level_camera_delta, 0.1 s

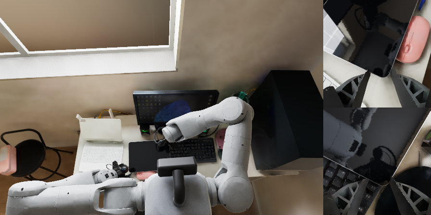R 29 1114 369, -9 99 11, -52 -14 84, 43. L -201 1143 207, 38 86 36, 49 14 -86, 40. Camera 1176, -1 88 48, 100 1 0

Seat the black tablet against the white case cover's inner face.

R491498491498498501493 L510494506503501497495
